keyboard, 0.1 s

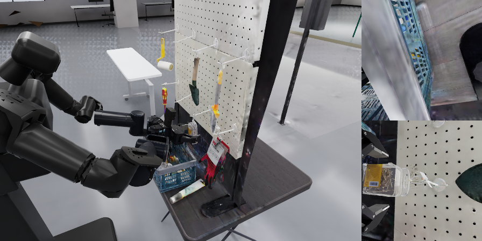R 62 596 860, 85 18 49, 50 0 -87, 92. L -78 834 992, 30 95 -5, 95 -29 11, 21. Camera 889, 0 53 85, 100 0 0

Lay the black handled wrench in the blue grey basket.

L> d1 f3 s3 k1 x21
